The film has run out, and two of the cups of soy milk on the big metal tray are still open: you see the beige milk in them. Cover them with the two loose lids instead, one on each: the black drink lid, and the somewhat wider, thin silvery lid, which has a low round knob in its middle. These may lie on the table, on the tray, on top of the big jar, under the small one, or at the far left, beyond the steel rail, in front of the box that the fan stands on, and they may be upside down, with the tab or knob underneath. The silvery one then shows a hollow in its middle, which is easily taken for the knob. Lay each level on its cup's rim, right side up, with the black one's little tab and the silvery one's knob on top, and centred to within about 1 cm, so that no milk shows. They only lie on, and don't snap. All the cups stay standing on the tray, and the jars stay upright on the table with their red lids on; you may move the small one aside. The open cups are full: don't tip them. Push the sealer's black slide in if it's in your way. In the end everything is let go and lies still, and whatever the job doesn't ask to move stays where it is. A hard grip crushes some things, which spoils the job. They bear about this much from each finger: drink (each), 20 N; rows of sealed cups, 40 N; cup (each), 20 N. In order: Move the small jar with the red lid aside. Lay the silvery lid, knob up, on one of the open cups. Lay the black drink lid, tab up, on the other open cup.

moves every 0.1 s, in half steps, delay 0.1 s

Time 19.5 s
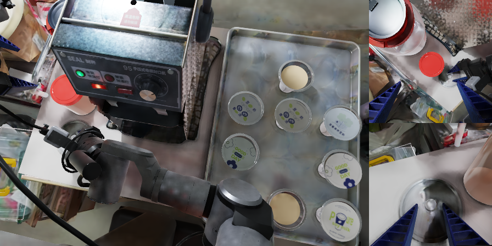C576 R407676285431562537547500588046e515620236 L408618313529594518552500415103e341539261

R503502501500500500494
R502502499500500500488
R502502499500500500488
R500502500500500500488
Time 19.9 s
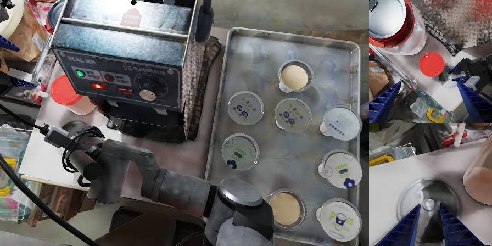C576 R408676285430562537547500588034e515620236 L408618313529594518552500415103e341539261

R500502500500500500488
R500502500500500500488
R502500499500500500488
R502500499500500500488
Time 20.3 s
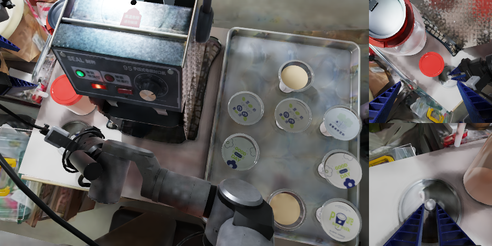C576 R407676285430561537547500588022e516620235 L408618313529594518552500415103e341539261

R500500500500500500494
R500500500500500500494
R503478482500500500494
R503454463500500500504
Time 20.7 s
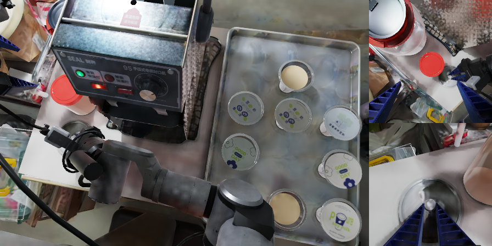C576 R408675284431562537547500588022e517619236 L408618313529594518552500415103e341539261

R519434451496490500500
R541428447493480500500
R561424454497476499500
R562420448496476500500
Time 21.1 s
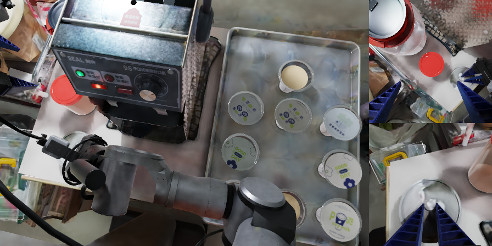C576 R415665274429565527539504592022e526615237 L408618313529594518552500415103e341539261

R567424448495476499500
R565422449496476500500
R566424451495476499500
R566424451495476499500
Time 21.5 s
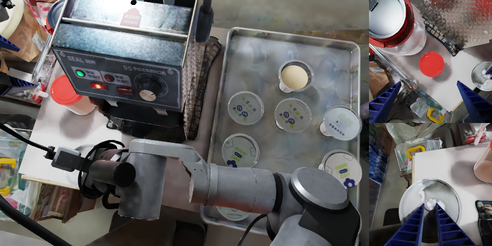C576 R430652262427568510523510597022e543601240 L408618313529594518552500415103e341539261

R566424451496476500500
R565426449496478500500
R536452474500488500500
R507480496
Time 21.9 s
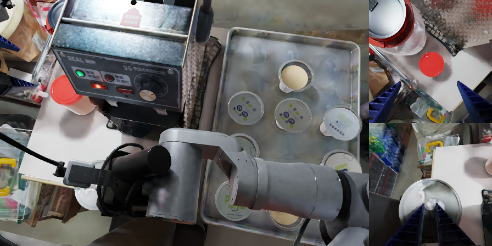C576 R444639251428569496508515599022e556585239 L408618313529594518552500415103e341539261

R496494500
R497494502
R497494502
R497494502
R498496501
